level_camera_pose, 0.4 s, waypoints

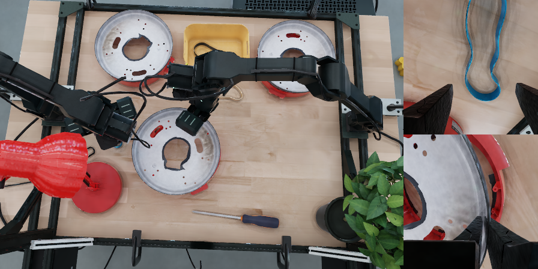R 6 898 248, -15 96 -25, 52 29 80, 3. L -267 936 256, -8 97 23, -94 1 -35, 56. Camera 1012, 1 98 22, 100 -1 0
R501725312485596475552529580003 L433734314492597523406501465056

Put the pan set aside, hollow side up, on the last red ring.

R502726312484595475552530580000 L433735315492597523407500465056
